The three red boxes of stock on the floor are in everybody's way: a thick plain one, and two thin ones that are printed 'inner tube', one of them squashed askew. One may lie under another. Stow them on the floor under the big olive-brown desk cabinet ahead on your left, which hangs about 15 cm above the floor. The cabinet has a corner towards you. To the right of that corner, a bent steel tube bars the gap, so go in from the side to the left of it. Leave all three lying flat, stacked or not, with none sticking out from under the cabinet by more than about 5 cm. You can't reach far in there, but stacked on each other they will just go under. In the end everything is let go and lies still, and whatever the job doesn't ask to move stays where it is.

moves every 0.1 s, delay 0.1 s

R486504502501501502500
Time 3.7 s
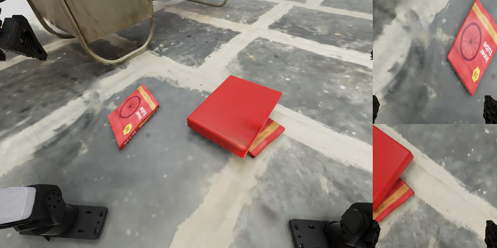C553 R601542319501589546600502495094 L413542328501590544600500496094

R471509504502502504500
R460511505503504505500
R470503503506506504500
R474498504508508504494
R472498506508509505494
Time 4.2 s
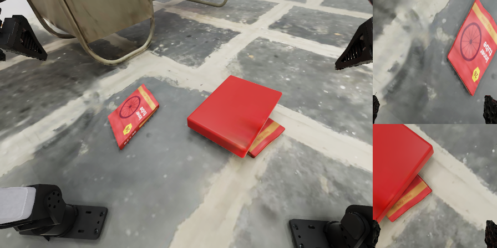C553 R588548320495589545600508496092 L413542328501590544600500496094

R465502507507509506500
R472500506507508505500
R474500507507510506500
R472500508508510506500
R464502508508509507500
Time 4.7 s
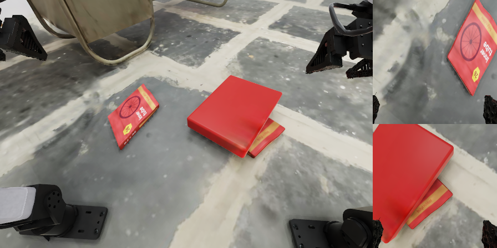C553 R574553322491588546599513493089 L413542328501590544600500496094

R473499507507508506500
R475498508508509507492
R472499510508510508492
R464504510507509508500
R471500509506508507500
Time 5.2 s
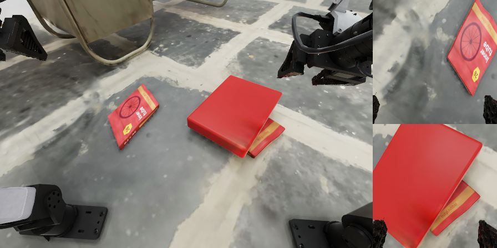C553 R559557323487586550597521490082 L413542328501590544600500496094

R472502512505508507500
R470506513504509507500
R462511512504508508500
R470508511504507507500
R471506512504508508493
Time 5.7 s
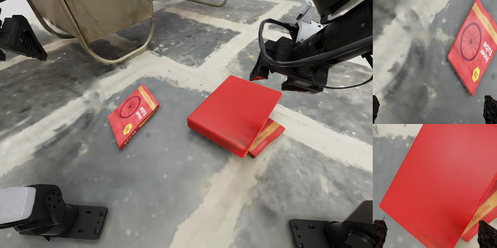C553 R545561324482584552595529486082 L413542328501590544600500496094

R468505514504508508493
R460508513504507509500
R469507511503506507500
R470506512503507508500
R467505512503507508500
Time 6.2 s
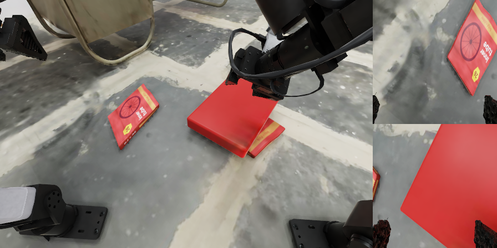C553 R532565327477582553591537482076 L413542328501590544600500496094

R459508512503507509500
R467505511503506508500
R467501513504506509493
R464499514505507510493
R456501514504506511500
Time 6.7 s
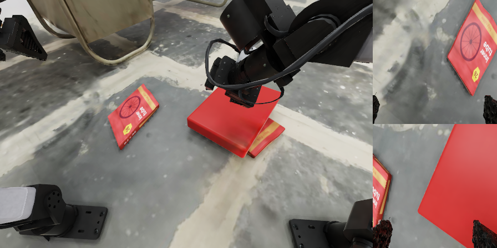C553 R519572328473581553588543478070 L413542328501590544600500496094

R463498513504505510500
R463493515504506511500
R460491516505506512500
R452494516504506513500
R461495513504505511500
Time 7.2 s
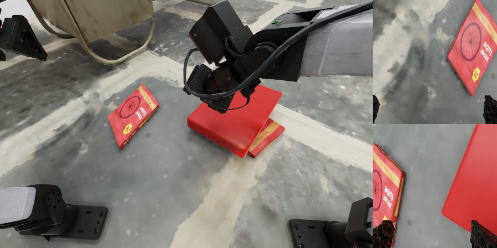C553 R504577330468579553583550475070 L413542328501590544600500496094

R462495514503505511493
R459494515503505512493
R451495515503505513500
R460496511503504511500
R460497510502504511500
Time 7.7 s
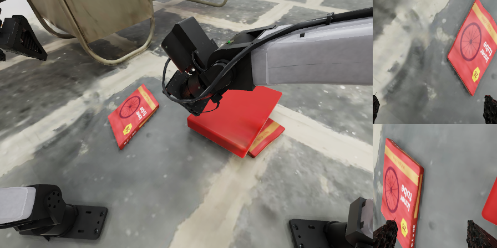C553 R490582332462576553577557472063 L413542328501590544600500496094

R458495512501504512500
R450496514501504513500
R459497511501503511500
R460502508500503511493
R459504508499503511493
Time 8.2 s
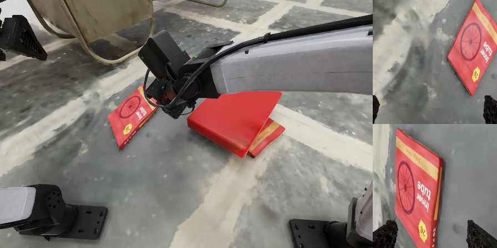C553 R478586335458574553571563468060 L413542328501590544600500496094

R454505509499502513500
R457515507499501512500
R462522505499501511500
R471514504500501509500
R477513504501500508500
